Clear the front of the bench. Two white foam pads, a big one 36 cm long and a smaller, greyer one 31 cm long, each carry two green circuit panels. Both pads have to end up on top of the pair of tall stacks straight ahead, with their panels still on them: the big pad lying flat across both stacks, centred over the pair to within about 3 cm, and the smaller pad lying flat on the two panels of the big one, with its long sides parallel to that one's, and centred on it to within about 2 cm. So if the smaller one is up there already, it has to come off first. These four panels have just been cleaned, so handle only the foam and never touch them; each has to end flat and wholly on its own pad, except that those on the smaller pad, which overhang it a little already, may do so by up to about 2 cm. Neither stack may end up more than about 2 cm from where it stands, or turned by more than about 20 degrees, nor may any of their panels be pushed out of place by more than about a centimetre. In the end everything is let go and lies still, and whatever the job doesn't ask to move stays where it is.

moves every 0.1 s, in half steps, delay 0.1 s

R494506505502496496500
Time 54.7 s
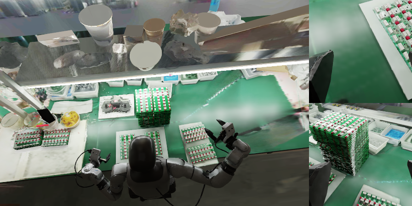C559 R567704340442523579581503558080e567715277 L413773324524559577596497473080e437760264

R489514509503494492500
R477530520510486481500
R465544527512478471500
R447564540517468459500
R436580545522462452500e500526513
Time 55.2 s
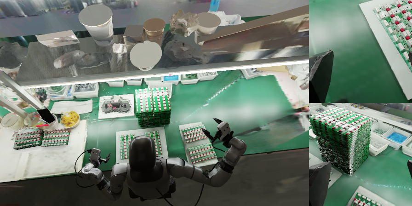C559 R563709344438524575575491565080e567719278 L413773324524559577596497473080e437760264

R418596549527452442500e501528520
R406604550533446437500
R399610548536438432500
R393620542538436428500
R392626534538432425500
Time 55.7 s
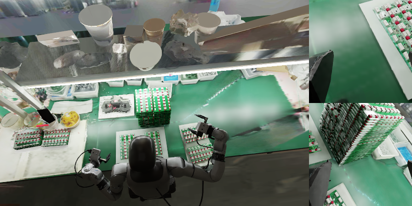C559 R546729356428538558535448578080e567726286 L413773324524559577596497473080e437760264

R393628529538428422500
R398628522538422422500
R404632517537420421500
R410630512534416423500
R416630509533412422500
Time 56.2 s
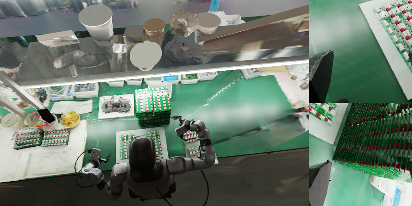C559 R522754364431564534458427554080e563733305 L413773324524559577596497473080e437760264

R427622507528412423500
R437616507525414425500
R457600502517428437500
R472586501512442450500
R490564501507464468500
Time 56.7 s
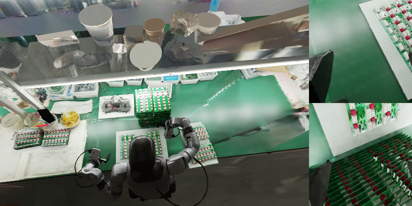C559 R506778366456589514411455498080e549739325 L413773324524559577596497473080e437760264

R495546504506478479500
R500526506505490490500
R495512507505494496500
R494500508
R493494504
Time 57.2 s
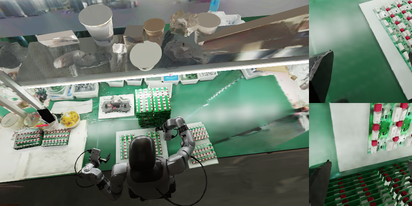C559 R506788365465593510407467487080e544741328 L413773324524559577596497473080e437760264

R491492505
R491490505
R491490505
R491490505
R491490505
R493492504
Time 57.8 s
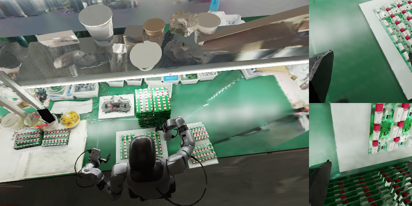C559 R505788366466593510407467486080e543741328 L413773324524559577596497473080e437760264

R494496502
R496498501
hold
hold
hold
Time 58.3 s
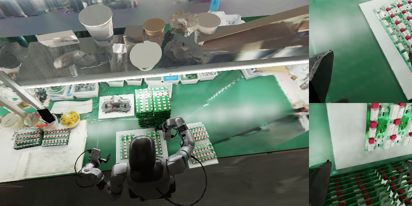C559 R505787366465593511407467485080e543741328 L413773324524559577596497473080e437760264

R502508499
R503516497
R509528498500502500500
R510538497
R509538498
R504534499
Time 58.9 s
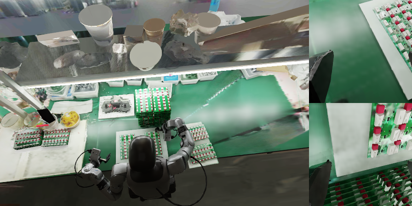C559 R505791366464592511407465484080e543742327 L413773324524559577596497473080e437760264

R493524495
R482518489
R473514481
R464512473
R461510470494502502500
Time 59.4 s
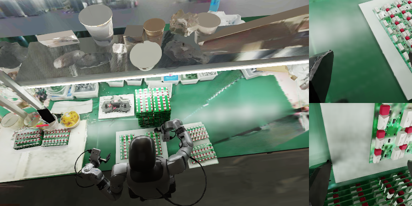C559 R503794366467593514406469485080e541744327 L413773324524559577596497473080e437760264

R464510470494500505500
R479510476494500502500
R492510481494500502500
R493510482494498502500
R494510484494498502500
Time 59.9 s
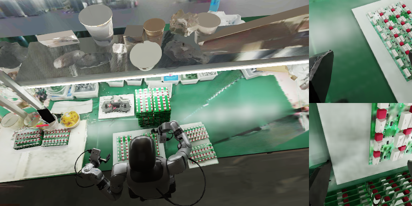C559 R498794364466593515406468486080e539746326 L413773324524559577596497473080e437760264

R496510483494498502500
R496510483494498502500
R494510484494498502500
R495510485494498502500
R495510485494498502500
R489510481494498502500
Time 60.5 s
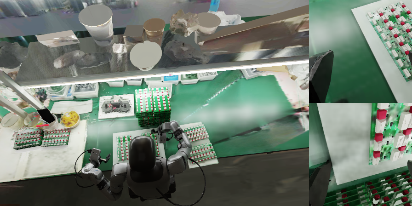C559 R498794364466593514406468486080e539746325 L413773324524559577596497473080e437760264

R482510479494498502500
R469510474
R456510467496496501500
R452510465496496501500
R500500500500500500500
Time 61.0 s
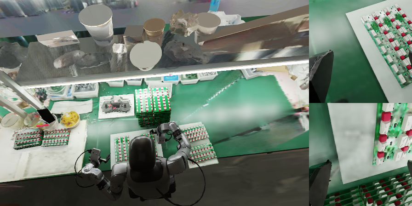C559 R495794362465593514407467485080e538747325 L413773324524559577596497473080e437760264

R500500500500500500500
R517502501
hold
hold
hold
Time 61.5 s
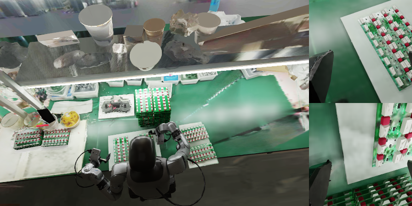C559 R493794361465593513407467484080e537748325 L413773324524559577596497473080e437760264

hold
R500502500500500497500
R497502497500498497500
R492504494500494494500
R487506490501492492500
R481508487501492492500
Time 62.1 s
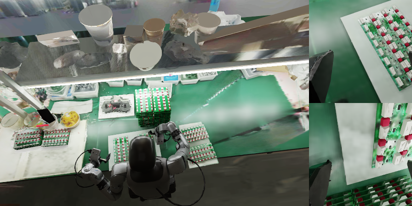C559 R492794361467593512407469483080e537748325 L413773324524559577596497473080e437760264

R478508487500494494500
R474506485
R472506482
R469504479
R465504478
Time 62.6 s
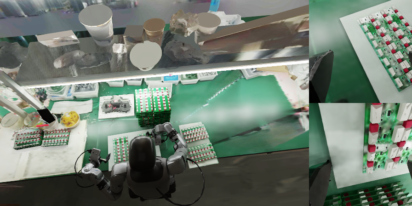C559 R488794360471595513406474480080e533749326 L413773324524559577596497473080e437760264

R466504476
R466504476
R465504475
R465504475
R465504478
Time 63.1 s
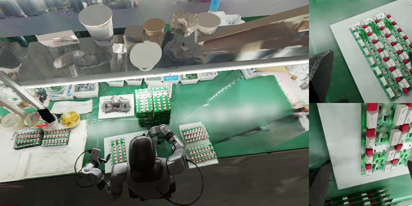C559 R482794357471595513406474480080e530751325 L413773324524559577596497473080e437760264

R468504478
R468504478
R469504479
R474506482
R480506486
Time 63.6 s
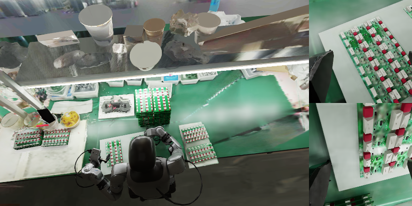C559 R475794353470595513406473480080e526752324 L413773324524559577596497473080e437760264

R492492491
R500480494
R505454496
R503430503
R500446503
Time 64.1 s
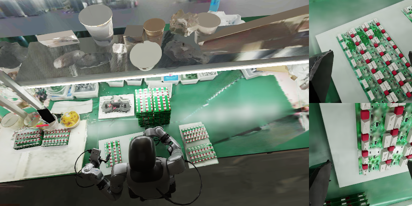C559 R474790352470595511406473480080e525752324 L413773324524559577596497473080e437760264

R498472501e508488512
R498492501e508492506
R497494500
R493496498
R494494500
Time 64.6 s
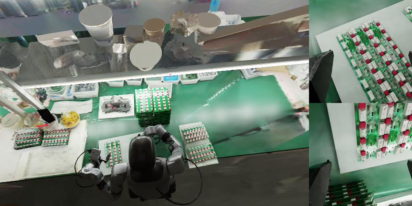C559 R475786352470595511406473480080e526751326 L413773324524559577596497473080e437760264

R497496503
R498498501
hold
hold
hold
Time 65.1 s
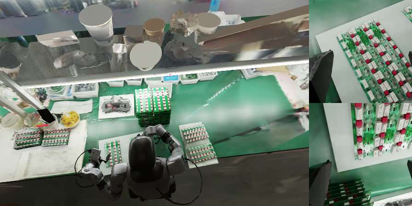C559 R475785352469594512406472479080e526750326 L413773324524559577596497473080e437760264

hold
R510498499495500504460 L500504503495502507460
R519496497494498508460 L500506506493502514460
R540492495484498519460 L496514511486506530460
R556486494475496527478e569476501 L496520514478508542480e473476478
R576474487464500538491e587466497 L495528512474514562492e470470471
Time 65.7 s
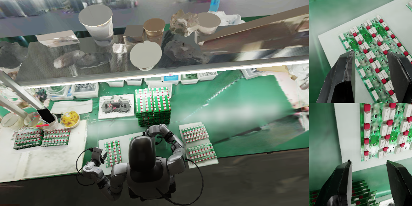C559 R479785352464593506408465480031e531749325 L413774326519565574595506471030e436760263

R588466480454502548500 L499532511473518573500
R587454470446516554500 L503534500479530589500
R590446470441528554500 L501532489482540602500
R576444474438546548500 L510522465490550596500
R565448481436558542500 L517508456498558586500
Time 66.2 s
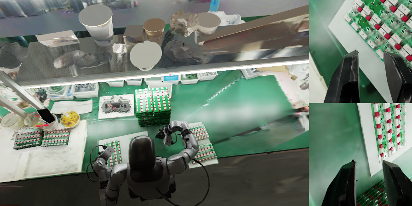C559 R500778347436575481423436508027e550741321 L412782323485579559569551449026e434750254

R550462491435576532500 L532496436499562564500
R541474504433588526500 L544488428499562548500
R526492512445594519500 L549486416498558528500e544376447
R518502518456596514500 L546486410499556517500e538380467
R516516515475592505500e532478409 L537492418505548506500
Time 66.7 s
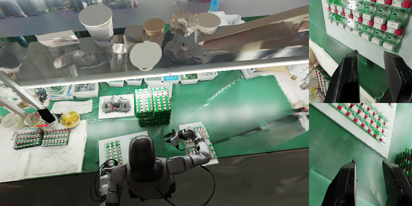C559 R511774343415553497463445574027e562735307 L418782305480574564517567428026e442728238

R514520517490586501500e521482414 L530500424511540498500
R523524509506578492500 L517508443520526496500
R531522502515572487500 L508516451522516495500
R545518482523566480500 L503518463522508495500
R553512470527562477500 L502520469519506494500
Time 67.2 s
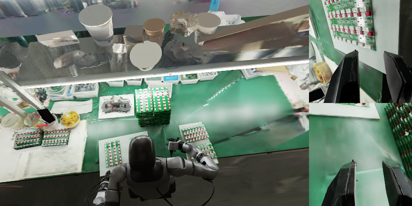C559 R515781341428554544516451586027e566730287 L423783294496564577500577436026e444717236

R570502450529556467500 L502516475513504497500
R583496437531552460500 L500512479506502498500
R598492418528542452500 L501508483
R606488409524534448500 L500504487
R611494399517522446500e465438435 L499504490
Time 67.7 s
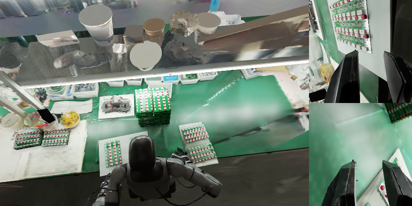C559 R533782327470556577533430564027e563720268 L423785291500556583500583444026e443721236

R611498396510516447500e464450446 L499502490
R604510400505510451500 L499502490
R591516403502508456500 L499502490
R570520416503510466500 L499502493
R550524420499510474500 L499502496
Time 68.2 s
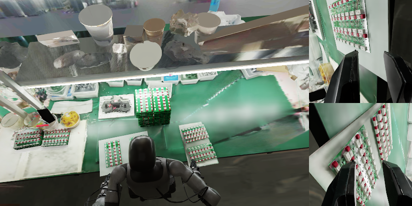C559 R555782309502551586514415551027e557713258 L423785290500557582500582443026e443721236

R532520439498508483500
R521518451497504487500
R510512462493502492500
R504510468492500497500
R501506473490498498500
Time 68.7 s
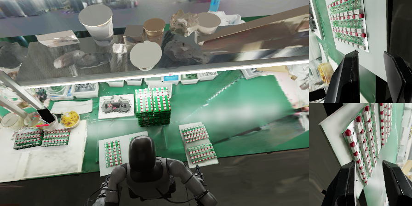C559 R561785303512546588509411546027e554717255 L423785290500557582500582443026e443720236

R502506475490498498500
R500506476490498498500
R500506476490498498500
R500506479492500499500
R501504486
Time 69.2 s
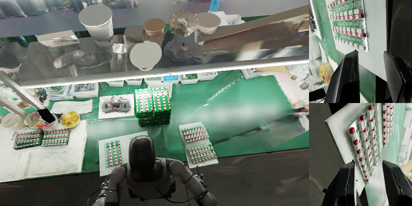C559 R561785301512548587508413548027e554716254 L423785290500557582500582443026e443720236

R500502494
hold
hold
hold
hold
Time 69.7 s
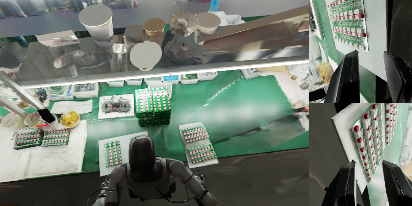C559 R561785299512550586508413549027e554716254 L423785290500557582500582443026e443721236

L500504497506500500500
L500508497513500500500
L500520497527500501500
L500528494537500500500
L501536492543500500500
L501540492543502500500
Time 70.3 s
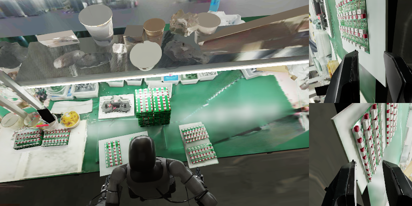C559 R561785299512550586508414550027e554716254 L423789290500541591500591459026e442729238

L502540499543502500500
L503538503540500500500
L502528511531500500500
L503518519526500499500
L505508527520502499500
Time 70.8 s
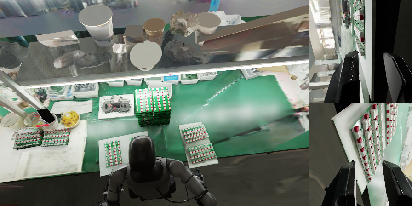C559 R561785299512550586508413550027e554716254 L423796293500511599500599489026e439747247

L504502536517502501500
L505498530511502501500
L502498524510500499500
L503496516507500499489
L502494509504500499489
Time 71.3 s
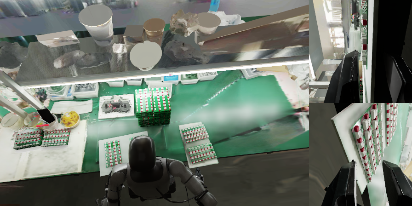C559 R561785299512550586508413550027e554716254 L423797299500501600500600499023e438751251

L504494505503502500479
L503496503500502500484
L501486504
L501474504
L500458506
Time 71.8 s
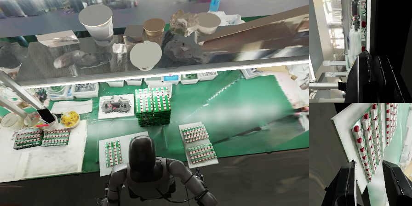C559 R561785299512550586508413550027e554716254 L424796299501502600500600498004e439750250

L497448508506498500497
L496456511508498501497
L495472515510498499497
L495486512507498499497
L495490507507498499497
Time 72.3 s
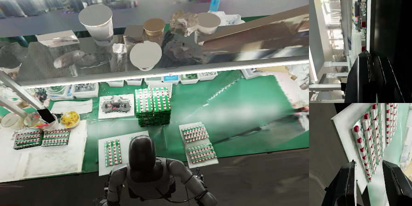C559 R561785299512550586508413550027e554716254 L424790299501504600500600496004e440745246

L495488507508498501497
L494490505507498499497
L497492505507498499497
L498494504
L498496501
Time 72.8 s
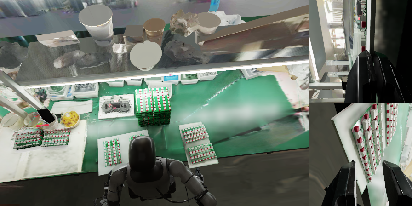C559 R561785299512550586508414550027e554716254 L424789299501501600500600499004e440745246

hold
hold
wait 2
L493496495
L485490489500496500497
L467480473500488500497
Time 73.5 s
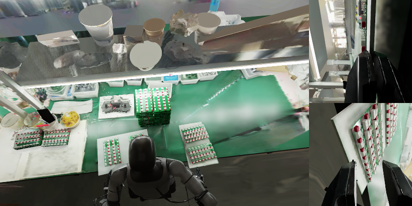C559 R561785299512550586508414550027e554716254 L423788299500500600500600500004e439745246

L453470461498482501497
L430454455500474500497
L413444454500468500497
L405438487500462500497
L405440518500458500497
